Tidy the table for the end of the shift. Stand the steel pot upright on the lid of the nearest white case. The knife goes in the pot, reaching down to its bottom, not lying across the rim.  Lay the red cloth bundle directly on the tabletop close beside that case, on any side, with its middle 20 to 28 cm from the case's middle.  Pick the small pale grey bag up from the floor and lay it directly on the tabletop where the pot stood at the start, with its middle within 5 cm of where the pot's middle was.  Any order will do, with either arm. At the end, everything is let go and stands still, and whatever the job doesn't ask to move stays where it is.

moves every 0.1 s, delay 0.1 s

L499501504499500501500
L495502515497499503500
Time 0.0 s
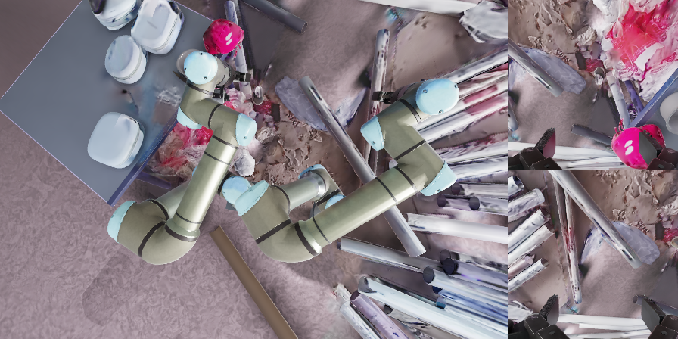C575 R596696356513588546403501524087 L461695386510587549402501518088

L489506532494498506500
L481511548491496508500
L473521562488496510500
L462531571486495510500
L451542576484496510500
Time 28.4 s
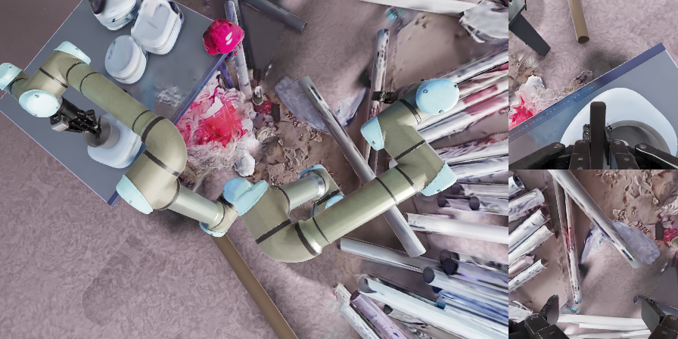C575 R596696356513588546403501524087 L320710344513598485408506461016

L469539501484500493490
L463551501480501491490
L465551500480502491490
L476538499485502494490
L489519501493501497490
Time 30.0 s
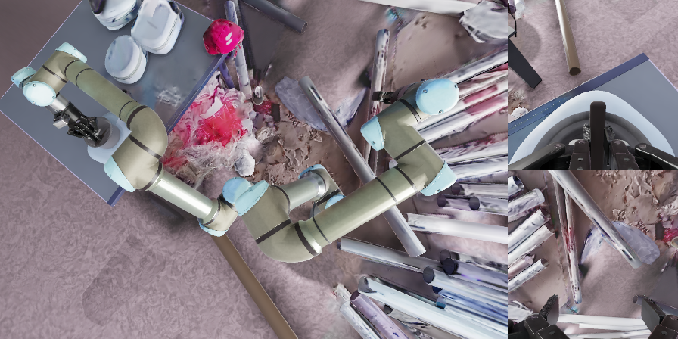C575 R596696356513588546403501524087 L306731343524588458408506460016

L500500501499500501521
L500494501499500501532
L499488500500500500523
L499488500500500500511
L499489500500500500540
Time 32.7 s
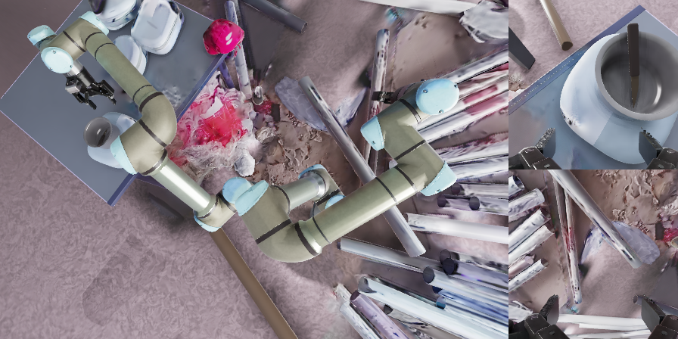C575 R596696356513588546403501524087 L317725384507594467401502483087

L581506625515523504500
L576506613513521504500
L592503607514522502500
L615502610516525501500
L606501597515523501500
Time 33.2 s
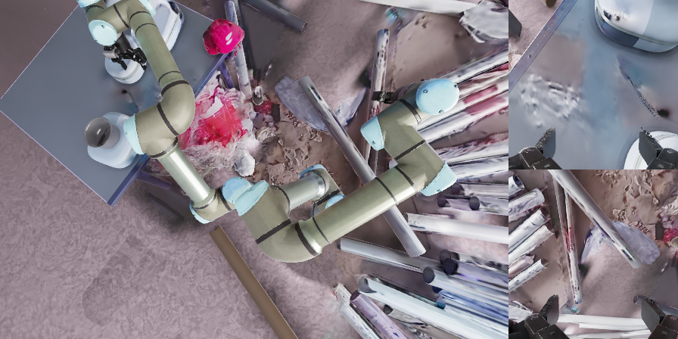C575 R596696356513588546403501524087 L349728432495599486401497514087

L611499582514522500500
L624497574515523499500
L613498565512520499500
L604496547511518498500
L599495537510516498500
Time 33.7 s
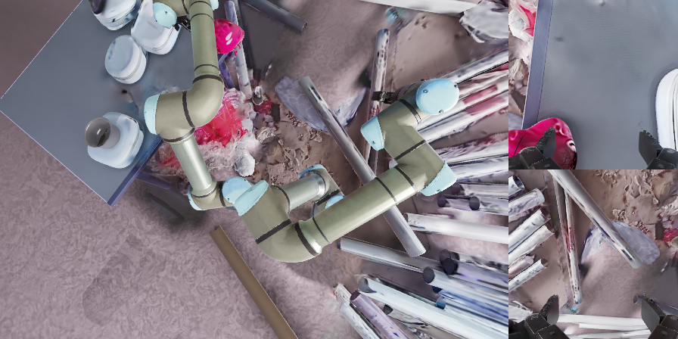C575 R596696356513588546403501524087 L399728469494599510411490545087

L618495540512520497500
L575495521507512498500
L535497508503506499500
L510498501
L503498500
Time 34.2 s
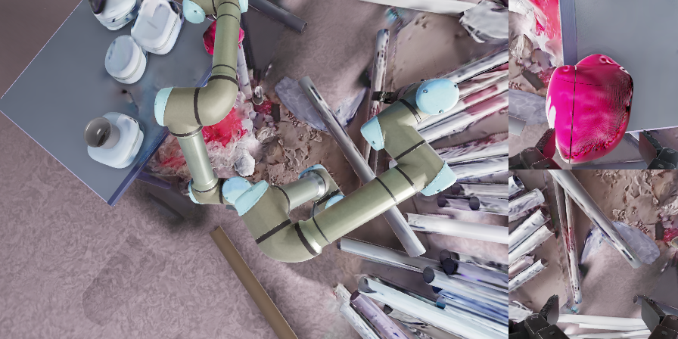C575 R596696356513588546403501524087 L432727480500598522421487560087

L502498500
L502498499
L502498499
L502499500
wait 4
L500507501500498500500
L500512502500496500500
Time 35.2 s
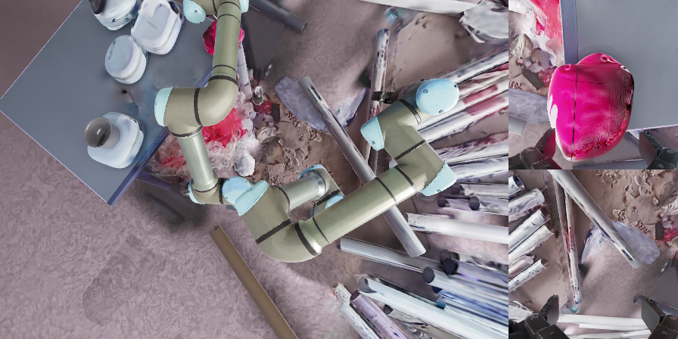C575 R596696356513588546403501524087 L432727480500598522421487560087

L500517503500494500500
L500517503500494500500
L500517503500494500500
L500517503500496500500
L500517504
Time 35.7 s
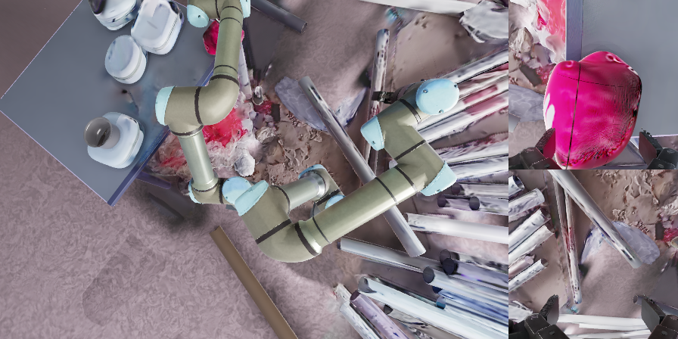C575 R596696356513588546403501524087 L433733482498597522416487553087

L500517503
L499515503
L499514502
L499513502
L499511501
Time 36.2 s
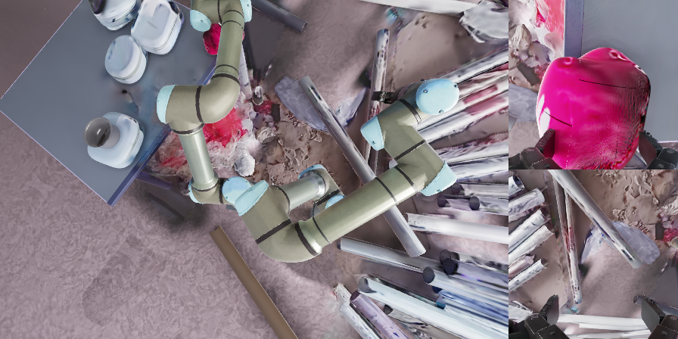C575 R596696356513588546403501524087 L433739483498597522416487552088

L499509501
L499505500499500500489
L499503499499500500489
L499500498499500500474
L498500498499500500484
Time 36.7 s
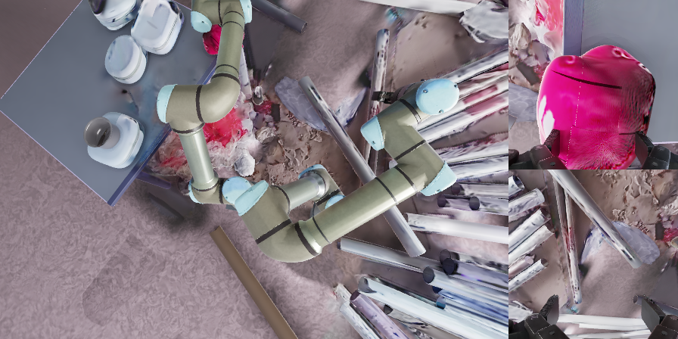C575 R596696356513588546403501524087 L433741484499597523416487552077

L498498498499500500468
L498496497499500500481
L498497497499500500460
L498500496499500500460
L499501498499500500460
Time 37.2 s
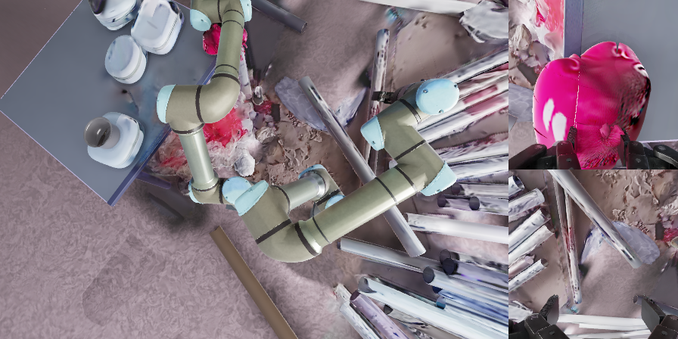C575 R596696356513588546403501524087 L433739483498597522416487553042

L499501498500500500460
L499501498499500500460
L499502499500500500460
L499502499
L499502499
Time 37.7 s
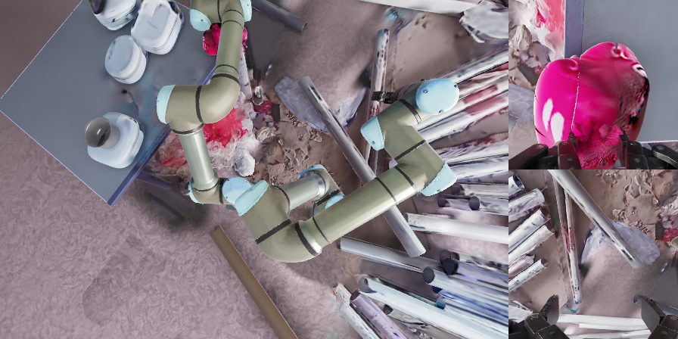C575 R596696356513588546403501524087 L433739483498597522416487553041

L499501499
L499501499
L499495499
L499490499
L499484499
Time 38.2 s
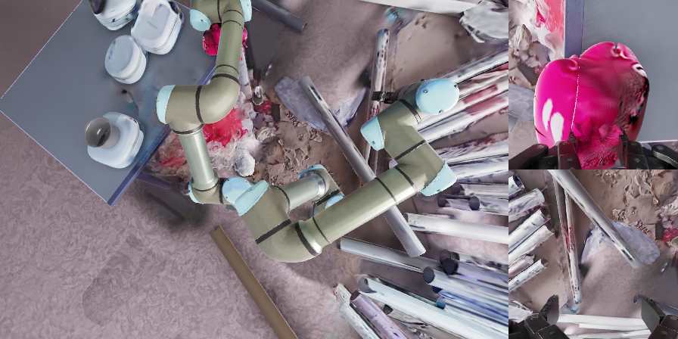C575 R596696356513588546403501524087 L433738483498598522416487553041

L499482500
L499481500
L499481500
L499487500
L499492500
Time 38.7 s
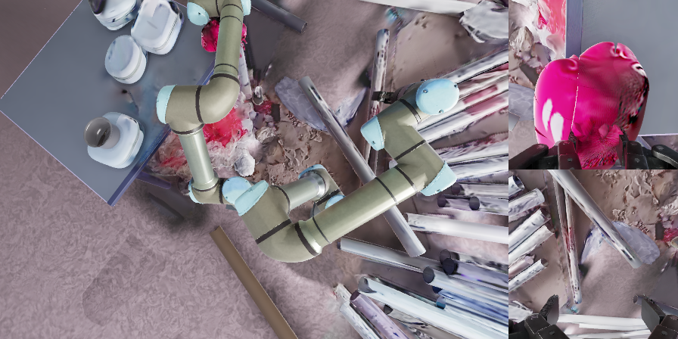C575 R596696356513588546403501524087 L433732483498598522416487553041

L499497500
L499497500
L499498500
L499498500
hold
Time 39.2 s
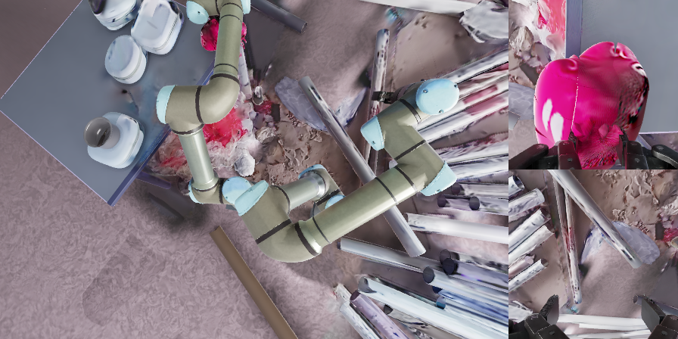C575 R596696356513588546403501524087 L433731483498598522416487553041

hold
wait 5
L486500494500495500490
L448501477499484498490
L398502448499468496490
L358504415499454495490
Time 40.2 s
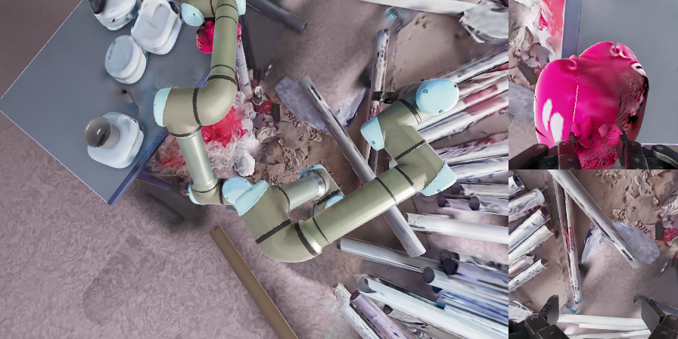C575 R596696356513588546403501524087 L422730478497598521410488543041

L401503435500467497490
L397505417500462496490
L394509394501456495490
L405509402500460495490
L424509401501462496490
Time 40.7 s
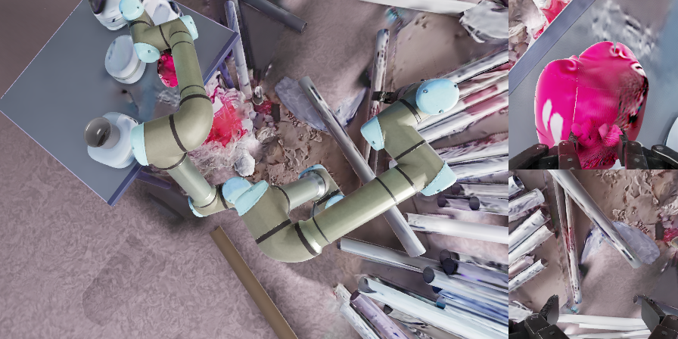C575 R596696356513588546403501524087 L369733437491598517402495478041

L436512399501463496490
L444511408500467497490
L465508431500476498490
L480506456500484499490
L483506461500486499490
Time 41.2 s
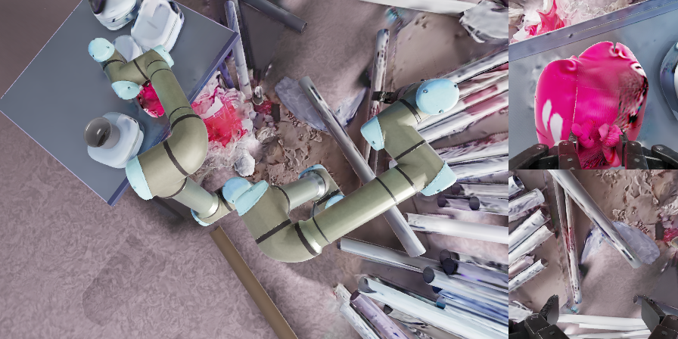C575 R596696356513588546403501524087 L346736401489598513422499437041

L497502491500496500490
hold
hold
hold
hold
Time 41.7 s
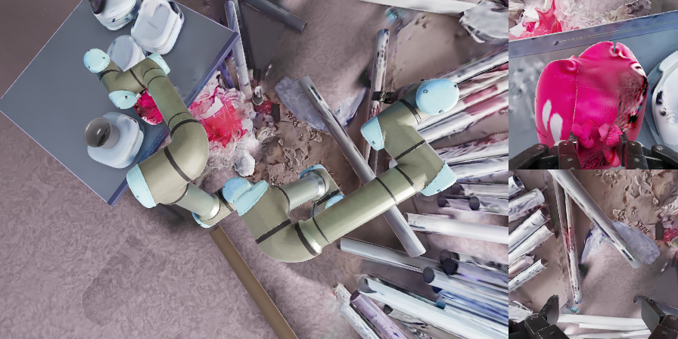C575 R596696356513588546403501524087 L344737395488598512427500431041

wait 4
L500508500
L499521500
L500527500
L500518500
L500506499
hold
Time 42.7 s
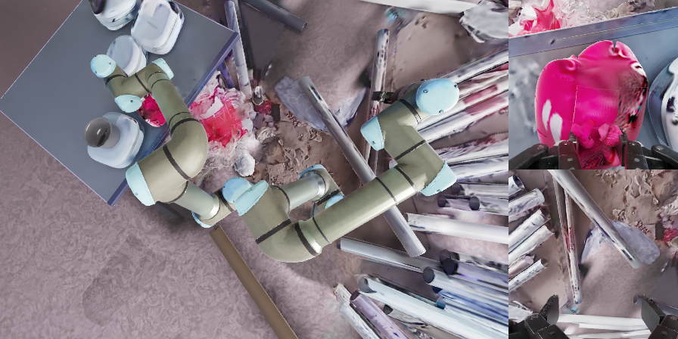C575 R596696356513588546403501524087 L344744395488598513427500431040

hold
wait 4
L500500500500501499539
L500500500501501499539
L500494499501501499540
L501488498501500500539
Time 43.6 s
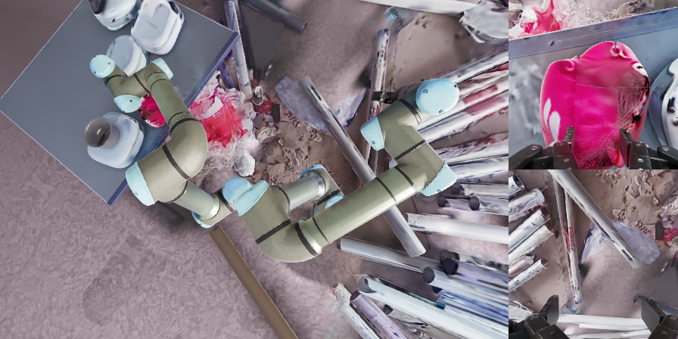C575 R596696356513588546403501524087 L344744395489599513427501432055

L502482498500500500527
L502481499500500501514
L502480499
L502481499
L502481500
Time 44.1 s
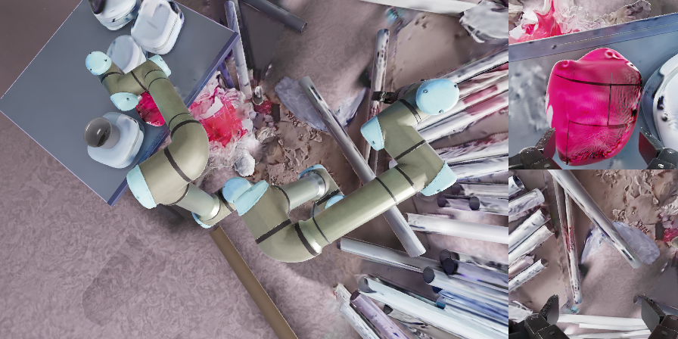C575 R596696356513588546403501524087 L344739393489599512427500432087

L502482500
L503481500
L503481499
L503480500
L503481499
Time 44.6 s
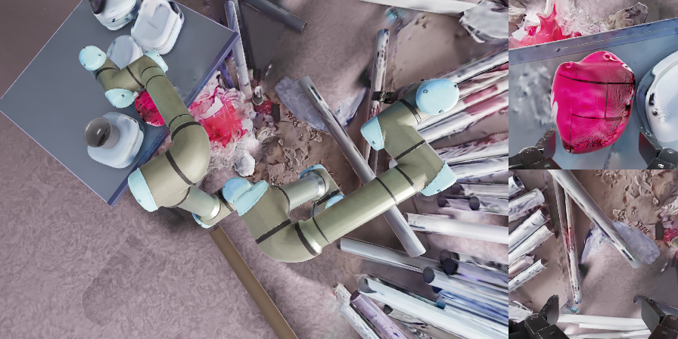C575 R596696356513588546403501524087 L345731392489599512427500432087

L502487500
L501494501
L501497502
L501498502
L501498502
L501498502
L501498501
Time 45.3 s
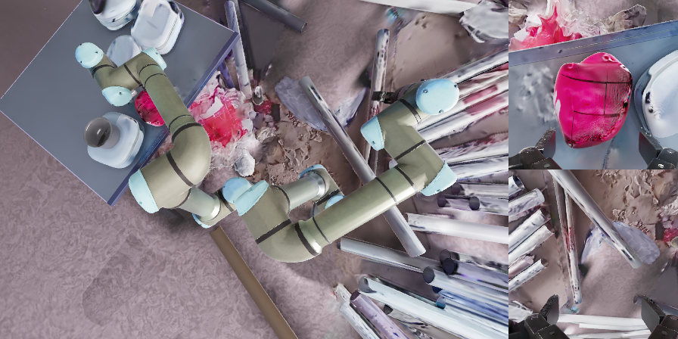C575 R596696356513588546403501524087 L346727392488599512427500432087

hold
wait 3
R501501502
R503503507500499500500
R506507516500497500500
R509512526500495500500
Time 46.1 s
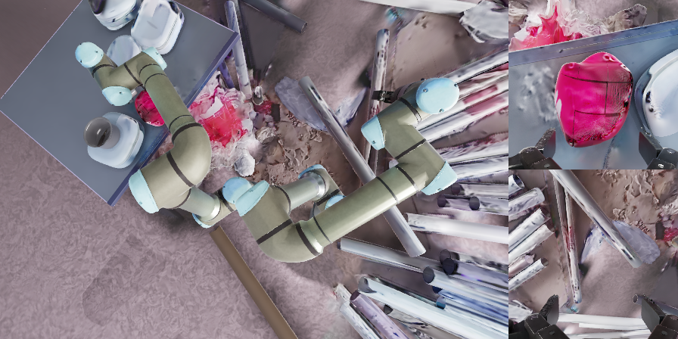C575 R596696357512588546403502523087 L346727392488598513427500432087

R510518536499493501500
R510524545499492501500
R507531554499491501500
R502538562500489500500
R494548570499488500500
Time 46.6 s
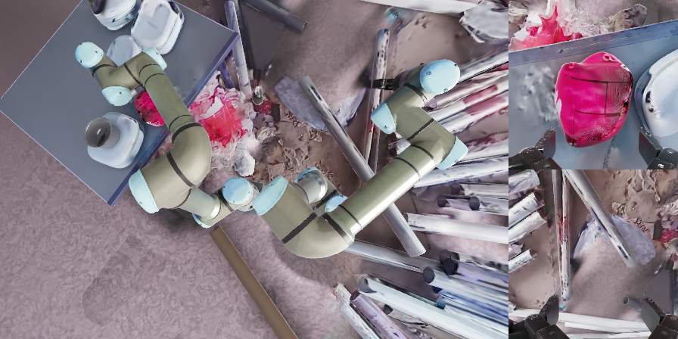C575 R600706376506588547401501511087 L346727392488598513427500432087

R485558576499487500500
R473568580498486501500
R459578580499485501500
R444587578499485501500
R430596573499484500500
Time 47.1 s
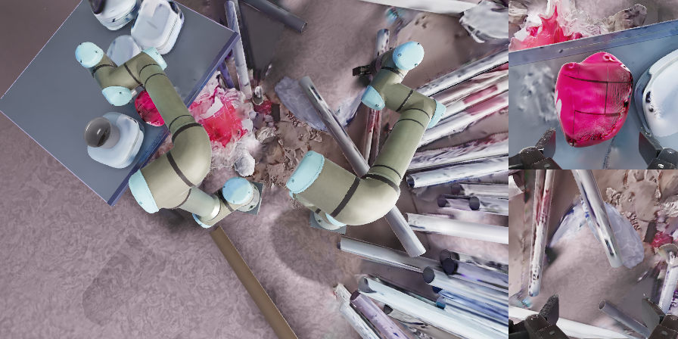C575 R589735411496589546401501490087 L346727392488598513427500432087

R416605565498484500500
R402612552498483500500
R433573529499490500500
R427577518499489500500
R415587509500488500500
